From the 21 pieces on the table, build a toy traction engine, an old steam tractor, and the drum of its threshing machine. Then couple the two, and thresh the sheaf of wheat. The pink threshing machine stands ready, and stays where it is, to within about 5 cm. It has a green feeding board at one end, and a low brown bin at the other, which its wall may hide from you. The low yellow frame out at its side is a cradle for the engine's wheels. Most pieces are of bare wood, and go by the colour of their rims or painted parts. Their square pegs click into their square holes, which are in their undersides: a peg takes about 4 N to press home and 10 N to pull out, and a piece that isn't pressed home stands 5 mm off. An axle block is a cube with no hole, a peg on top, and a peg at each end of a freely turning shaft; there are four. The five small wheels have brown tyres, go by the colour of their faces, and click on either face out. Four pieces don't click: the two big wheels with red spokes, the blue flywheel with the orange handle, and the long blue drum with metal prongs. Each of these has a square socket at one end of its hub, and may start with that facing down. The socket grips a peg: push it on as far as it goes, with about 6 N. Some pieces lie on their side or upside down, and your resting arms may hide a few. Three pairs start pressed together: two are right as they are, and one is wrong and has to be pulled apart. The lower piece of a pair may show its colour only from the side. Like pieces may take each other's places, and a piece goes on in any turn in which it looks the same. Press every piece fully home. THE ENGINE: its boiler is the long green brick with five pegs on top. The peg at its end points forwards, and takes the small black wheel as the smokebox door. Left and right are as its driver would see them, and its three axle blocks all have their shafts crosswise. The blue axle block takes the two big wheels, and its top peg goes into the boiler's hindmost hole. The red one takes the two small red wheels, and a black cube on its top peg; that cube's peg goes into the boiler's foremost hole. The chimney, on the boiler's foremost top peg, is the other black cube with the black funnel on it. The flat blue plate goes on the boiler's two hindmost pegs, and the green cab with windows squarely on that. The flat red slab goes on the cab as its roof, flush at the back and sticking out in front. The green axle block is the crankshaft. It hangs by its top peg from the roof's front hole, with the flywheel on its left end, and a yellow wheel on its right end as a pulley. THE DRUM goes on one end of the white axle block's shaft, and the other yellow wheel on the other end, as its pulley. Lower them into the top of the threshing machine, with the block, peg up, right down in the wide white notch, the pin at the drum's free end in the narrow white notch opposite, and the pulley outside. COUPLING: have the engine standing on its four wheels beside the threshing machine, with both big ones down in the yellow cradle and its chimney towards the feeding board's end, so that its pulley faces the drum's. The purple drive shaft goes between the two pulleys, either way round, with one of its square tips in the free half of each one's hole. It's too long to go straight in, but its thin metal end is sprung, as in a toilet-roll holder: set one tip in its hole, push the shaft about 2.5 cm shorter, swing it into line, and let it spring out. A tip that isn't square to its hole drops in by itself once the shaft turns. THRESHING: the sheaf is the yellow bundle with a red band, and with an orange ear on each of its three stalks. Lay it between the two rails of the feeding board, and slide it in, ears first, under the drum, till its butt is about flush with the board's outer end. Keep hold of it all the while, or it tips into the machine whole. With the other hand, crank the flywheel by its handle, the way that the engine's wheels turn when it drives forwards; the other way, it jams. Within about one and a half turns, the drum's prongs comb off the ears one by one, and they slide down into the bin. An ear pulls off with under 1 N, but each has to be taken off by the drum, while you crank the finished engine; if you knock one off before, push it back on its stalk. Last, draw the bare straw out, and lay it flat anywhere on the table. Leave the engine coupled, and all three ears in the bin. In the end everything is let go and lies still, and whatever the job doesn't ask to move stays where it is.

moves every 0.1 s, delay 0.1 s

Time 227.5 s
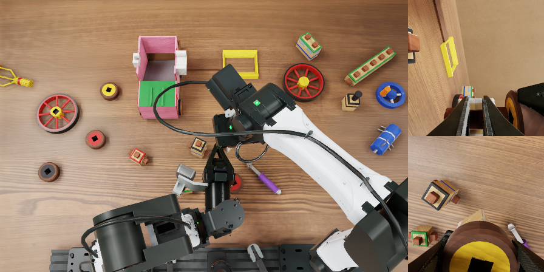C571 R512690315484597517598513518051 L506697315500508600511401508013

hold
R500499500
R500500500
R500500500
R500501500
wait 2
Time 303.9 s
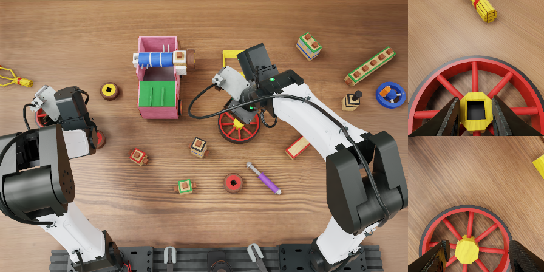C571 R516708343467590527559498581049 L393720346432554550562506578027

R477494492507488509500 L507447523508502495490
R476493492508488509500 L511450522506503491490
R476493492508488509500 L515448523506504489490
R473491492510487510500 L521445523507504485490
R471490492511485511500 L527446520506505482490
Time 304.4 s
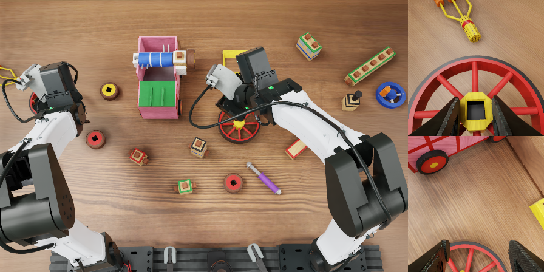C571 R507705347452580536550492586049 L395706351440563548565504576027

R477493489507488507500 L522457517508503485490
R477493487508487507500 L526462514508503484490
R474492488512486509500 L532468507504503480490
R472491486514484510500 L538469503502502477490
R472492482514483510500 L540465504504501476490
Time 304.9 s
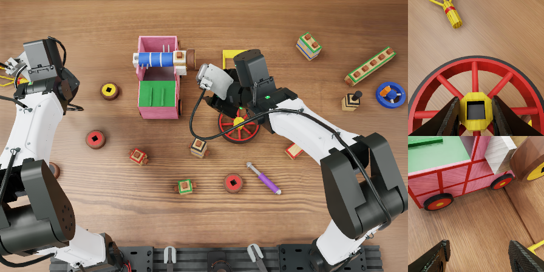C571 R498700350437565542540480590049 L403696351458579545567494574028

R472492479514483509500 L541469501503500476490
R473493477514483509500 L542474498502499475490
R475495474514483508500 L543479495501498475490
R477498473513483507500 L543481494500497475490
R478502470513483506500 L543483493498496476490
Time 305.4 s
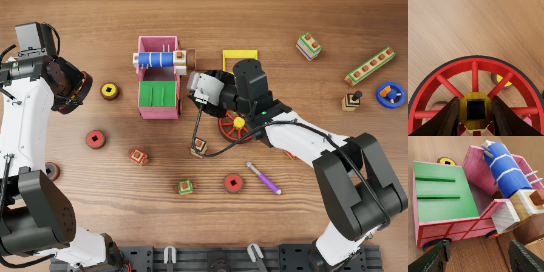C571 R488692348420541544529461587049 L417690346483592536561481577028

R478504469513483506500 L542485492497495476490
R480510466513483505500 L542489492496495476490
R482514464512483504500 L542493490494494476490
R483516462512484503500 L541496490492493476490
R482515461513484503500 L541498490491493476490
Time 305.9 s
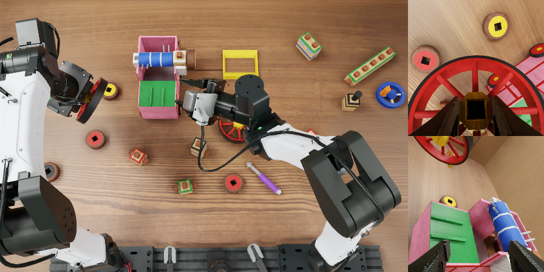C571 R480685341409517537520439577049 L431686338508597525550475583028

R482515459513485503500 L540501490490492476490
R482516458513486503500 L540502490489492477490
R476518465509489501500 L535502492489492479490
R473520474505492499500 L530502495491493483490
R474518482502494499500 L525501497493494486490
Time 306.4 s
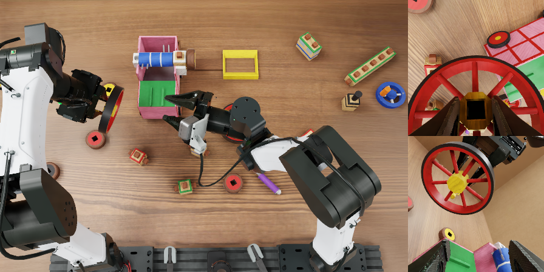C571 R472683329403501523514424563049 L442687332531594512535477591027

R477511489503496500500 L522500497494495488490
R481505494503498500500 L519501497495496490490
R487505496 L519504497494497491490
R492506497 L519505496493497491490
R495507499 L519507494492497491490
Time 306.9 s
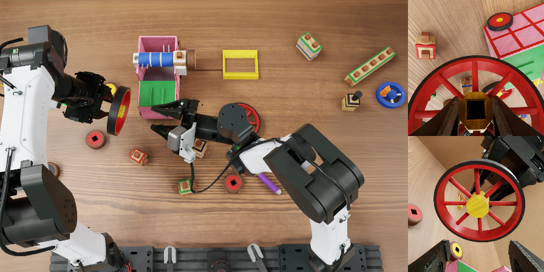C571 R466685325401500517511421561049 L447687331540591509528479594027

R495507499 L518507494493496491490
R495507499 L518507493492496491490
R495507499 L518509491491497491490
R496506500 L517510491492498492490
R498503501 L514509492493498494490
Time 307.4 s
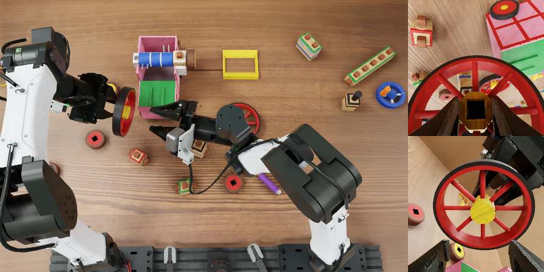C571 R465686325402501517510421561049 L450687330546589506523481596027

L512508493494499495490
L511507494495499496490
L511508494495499496490
L510508494495499496490
L508506496496500497490
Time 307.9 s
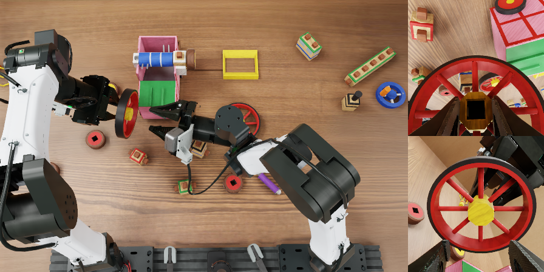C571 R465687325402501519511421561049 L452688329549587504522484596027

L505503499
L503502499
hold
hold
hold
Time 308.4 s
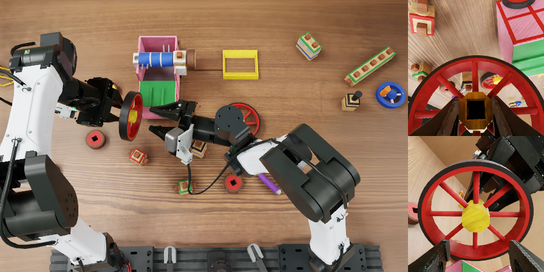C571 R465687325402501519511421561049 L453689328551586502521486597027

hold
R491501500499499500500
R484502501
R483502502498499500500
R486503503
R489502504
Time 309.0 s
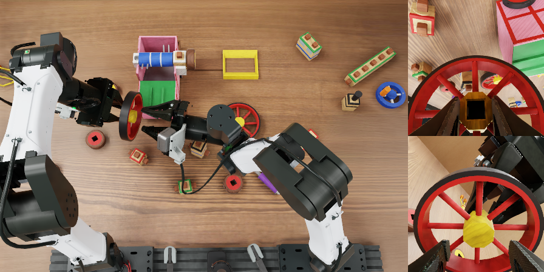C571 R460687325401500516510421561049 L453689328551586502521486597027

R490501504
R491502504497502500500
R495502504497502500500
R495503504497502500500
R494502504
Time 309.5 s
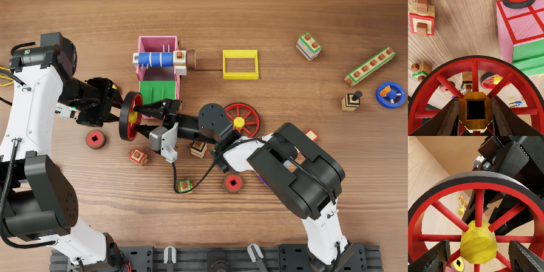C571 R456686326401500517511421560049 L453689328551586502521486597027

R493502503
R495502502
R498503502
R500503503
R500503502
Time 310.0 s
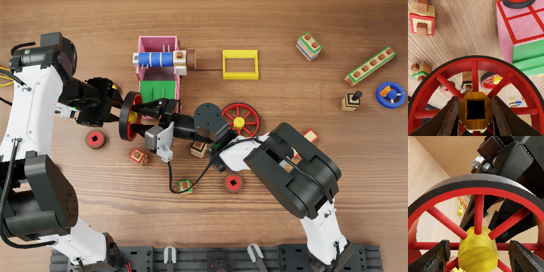C571 R454686326401499517511421560049 L453689328551586502521486597027

R500503502
R500503502
R500502502
hold
hold
R501501501500500500460
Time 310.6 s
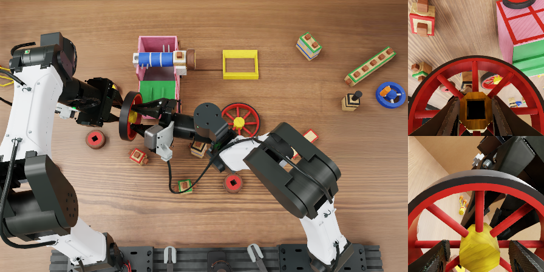C571 R454687327402500518511422562049 L453689328550586502521486597027

R501500501500500500460
R501499500500500500471
R501499500500500500473
R501500500500500500473
R501500500500500500473
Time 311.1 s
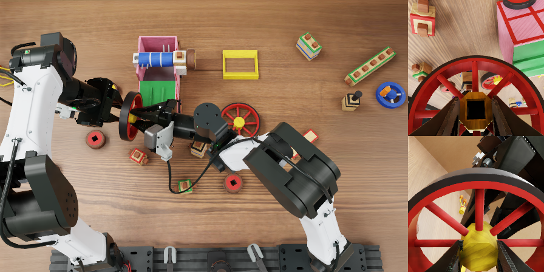C571 R454687327402500518511423562028 L453689328550586501521486597027

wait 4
L500499501500500500523
L500499501500500500523
L500499501501500500519
hold
hold
hold
L494492500
L488485499500499501500
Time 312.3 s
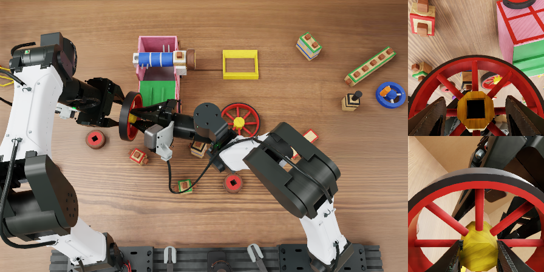C571 R454687327402500518511423562028 L453689328550586501521486597049

L485478501
L482475505503500501500
L484484507504500501500
L489494507503501501500
L492500505
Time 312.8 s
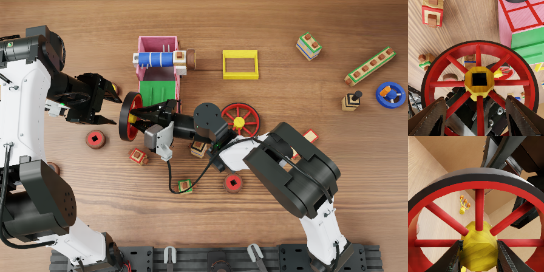C571 R454687327402500518511423562028 L451682327551586501520487597049

L493500505
L493499505
L493499505
L494500503
L496500502
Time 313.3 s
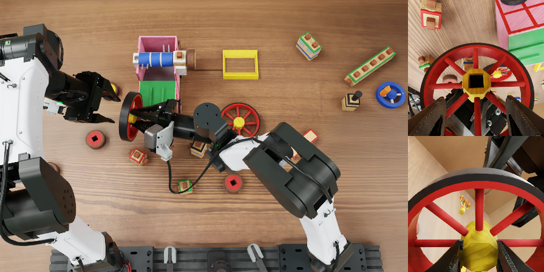C571 R454687327402500518511423562028 L449682328551586501521486597049

L498500501
hold
hold
hold
R491497499494500495490 L489496500503498504500
R482494499487501491490 L480491500506497506500
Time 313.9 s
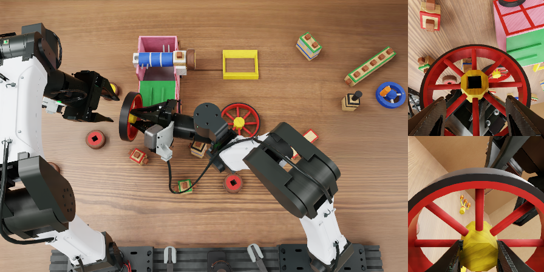C571 R454689327402503518509424564028 L449682328551586501521486597049

R476480498486502491490 L469490497511495511500
R470454497491502495490 L463488495515494515500
R471448495492503496490 L461488489516493518500
R474454494491503495490 L462494484513492518500
R478463490491504493490 L462499483510491519500
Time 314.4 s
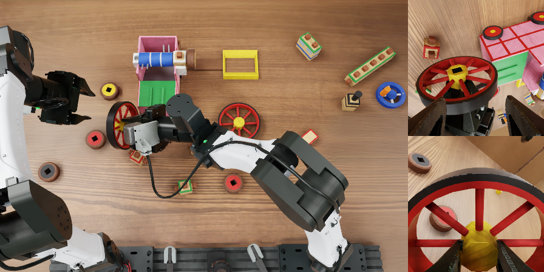C571 R447695323407532515494444583028 L435678329536591521515472595049

R480466488491504492490 L463500481509490519500
R483465485492504491490 L463499480509490519500
R484463484492504491490 L463499479508489518500
R486464483493504491490 L464499478508488518500
R487465481494504491490 L465499477507488518500
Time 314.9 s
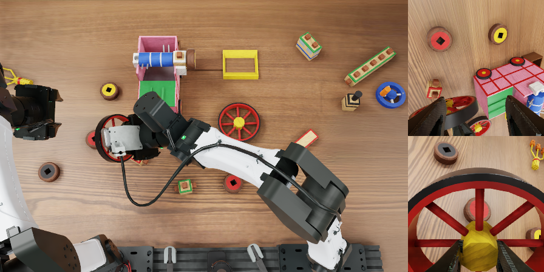C571 R444698315420559510487467593028 L419675325510591540510459591049

R490469479495504490490 L467499475507488519500
R492473478495504489490 L467498475507487519500
R494479478496504488490 L468499473506486518500
R495485478496504487490 L468499472506485518500
R497494478496503485490 L470499471505485517500
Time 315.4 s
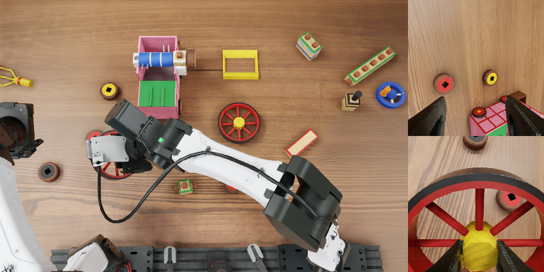C571 R446694304438579504484483597028 L404672319480583553506447585049

R499504477495503483490 L471499469505485517500
R500510477496503481490 L481502477502489512500
R501511477498503481490 L492506485499494506500
R501514478499502482490 L497508492498498503500
R502517479500502482490 L499508494
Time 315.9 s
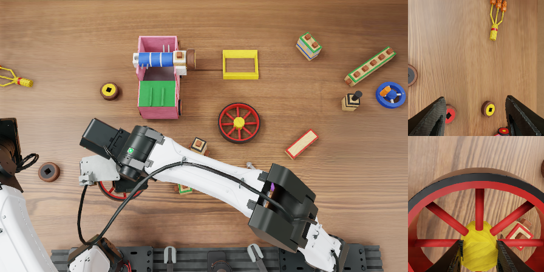C571 R450699292466594497483497599028 L395670312460574554503442582049

R502524481501502482490 L500507495
R501530482502501482490 L500507495
R499525487502501487490 L500505497
R497524491503501491490 L500502498
R496521495503500495490
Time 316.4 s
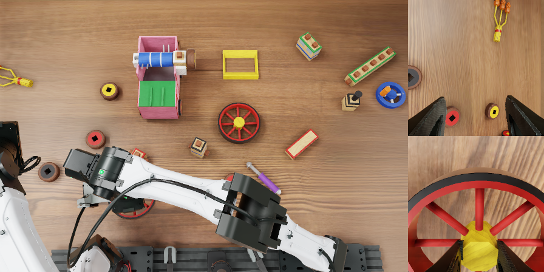C571 R454711284493600496484502599028 L394671310459574553503443582049

R496519496502500496490
R498519495501499497490
R497514496
R498513496
R500515496
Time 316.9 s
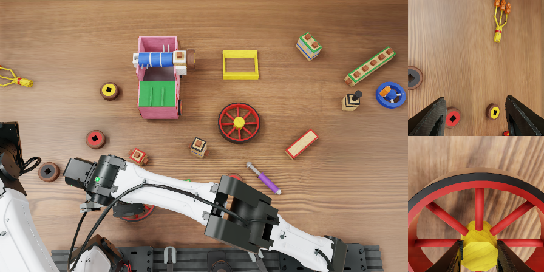C571 R454717283497600499485501599028 L394671310459574553503443582049

R500516495
R500516495
R500516495500499497490
R501515495
R501515495
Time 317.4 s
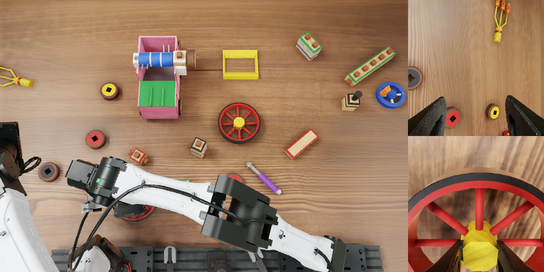C571 R454721283497600499485501599028 L394671310459574553503443582049

R500512495
R500511496
R500510495
R500509495
R501508495
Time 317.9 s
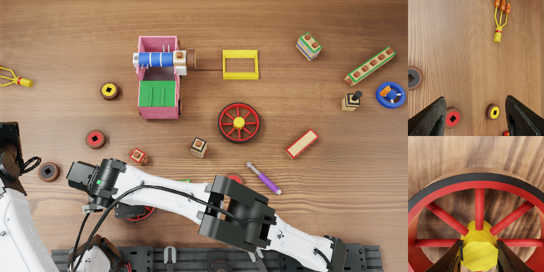C571 R454723283498600499485500599028 L394671310459574553503443582049

R500508495
R500507495
R500506496
R500503498
R500502499
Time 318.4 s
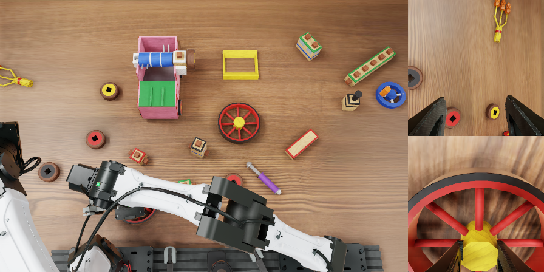C571 R454724283499600499484501599028 L394671310459574553503443582049

R500502499
R500502499
R500502499
R500502499
R500502499
R500502499
R500502499
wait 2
R500502499499500500523
R500502499499500500523
R500501499499500500519
R502501498
R502501497
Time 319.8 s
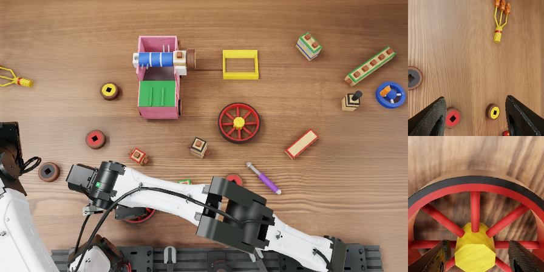C571 R454724283499600500484499599049 L394671310459574553503443582049

R502501497
R502492498
R503482498
R503471503500505500500
R500461509502510503500
R498458517504518506505
R501458522505524506505
R503456524506527507500
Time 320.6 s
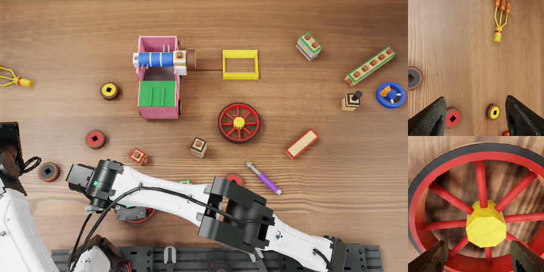C571 R458721282506600498492503600053 L394671310459574553503443582049

R503453529508530509500
R505451531509531509500
R508450531510531509500
R511453530510531508500
R514456529509532507500
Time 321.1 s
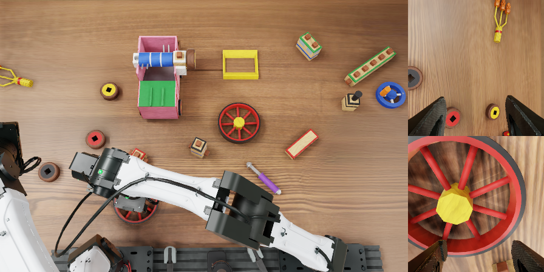C571 R460716287504600500525499597054 L394671310459574553503443582049

R516460528509532506500
R517461527509532506500
R518462526509532506500
R519461526510532506500
R519461527510532507500
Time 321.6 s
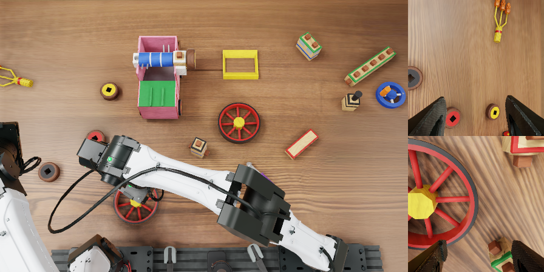C571 R465712293504600504557494582054 L394671310459574553503443582049

R519462527510531507500
R519463526510531507500
R519464526511531507500
R520464526511532507500
R520464526511532507500
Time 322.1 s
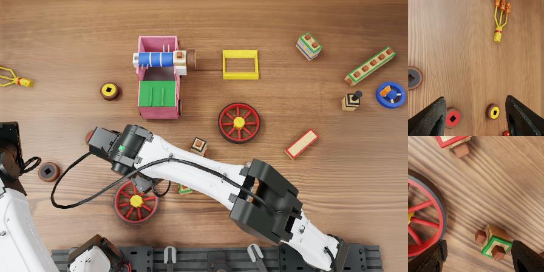C571 R471708298506599508582491557054 L394671310459574553503443582049

R521465526511532508500
R521466525511532508500
R522466524512531508500
R520466525512531508500
R521467524512531508500
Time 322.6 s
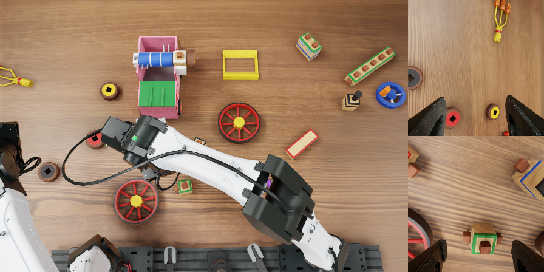C571 R478705302508599512596489525054 L394671310459574553503443582049

R522468525513532508500
R523470524513532508500
R522470524513531508500
R523471524513531508500
R523473524513531508500
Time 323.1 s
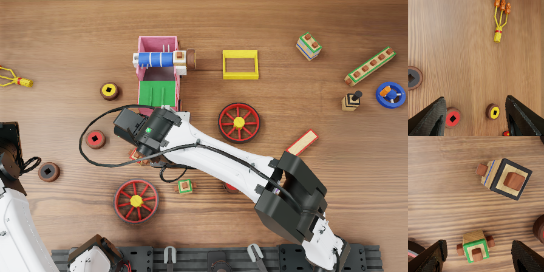C571 R484704307510598516599491490054 L394671310459574553503443582049

R518473521512524507500
R514478519511518506500
R512481518510513506500
R513483517510511505500
R513481517509510504500
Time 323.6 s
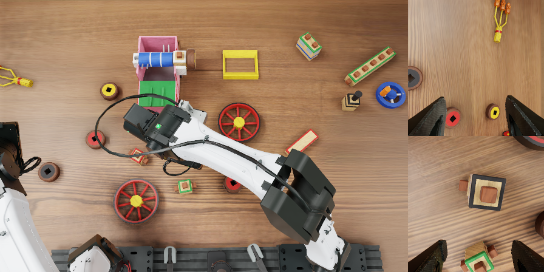C571 R488705310511598518594495468054 L394671310459574553503443582049

R511480517509509504500
R510480518510508505500
R511481517509508505500
R511479516509507504500
R508476516509506504500
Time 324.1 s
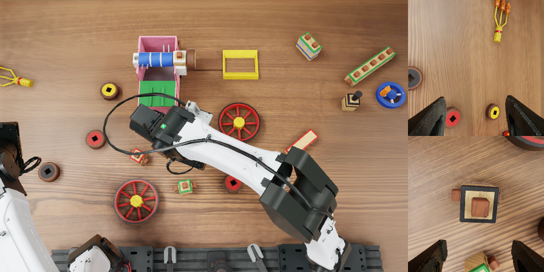C571 R490708311512597519592496461054 L394671310459574553503443582049

R507474515509505504500
R506473514509504504500
R506474514508504504500
R506473514508504504500
R506473514508504504500
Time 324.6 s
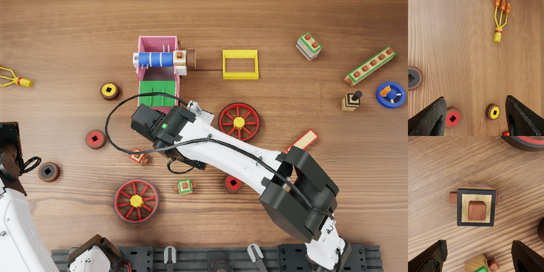C571 R491708311512597520591496460054 L394671310459574553503443582049

R505476512507503504500
R503484508505502502500
R501493504
R499499502
hold
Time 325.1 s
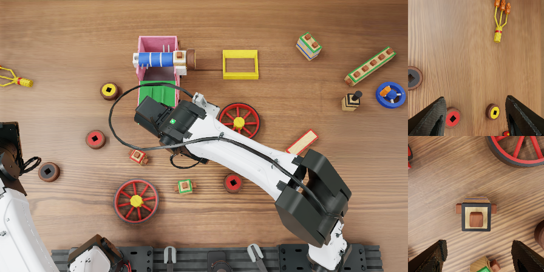C571 R492702315510596526590502457054 L394671310459574553503443582049

hold
hold
R498500501
R498500501
hold
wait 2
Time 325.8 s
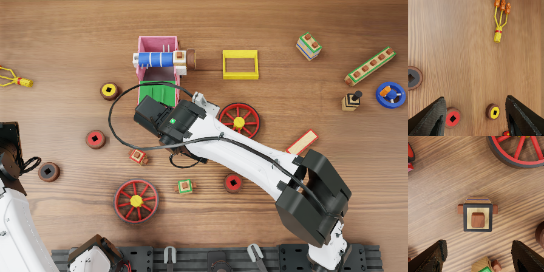C571 R492702315510596526590503457054 L394671310459574553503443582049

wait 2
R501511501
R501520503
R503520502
R509527498497499496500
R509530497496499496500
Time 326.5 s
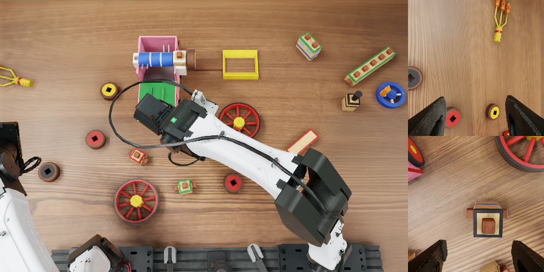C571 R490703317507596529589507456054 L394671310459574553503443582049

R509529496496499496500
R509527496496499495500
R508525496496498496500
R508524496496498496500
R509523495496498496500
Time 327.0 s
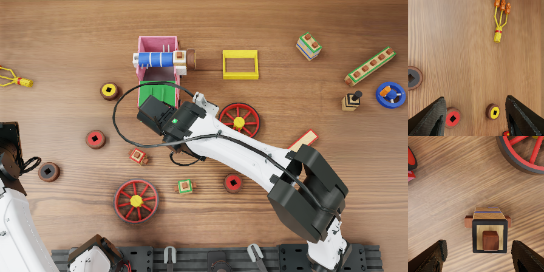C571 R491708319507596529589507455054 L394671310459574553503443582049

R508523495496498496500
R508523495496498496500
R508523495496499496500
R508521494496499496500
R508518493497498497500
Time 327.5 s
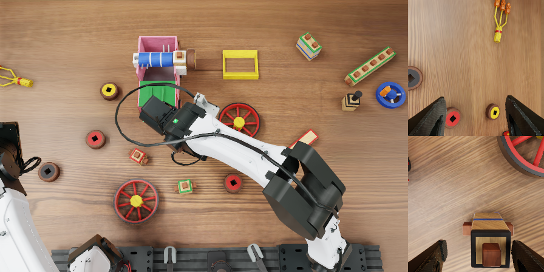C571 R491711320508596528589506455054 L394671310459574553503443582049

R507515493497498497500
R508514492496498497500
R507512493497499497500
R507512493497499497500
R505510495497499498500
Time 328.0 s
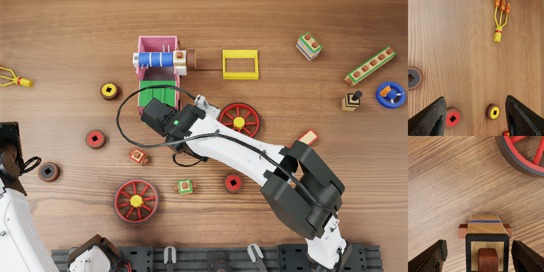C571 R492714319509596527589505456054 L394671310459574553503443582049

R502506497
R501505498
R500503498
R500502498
hold
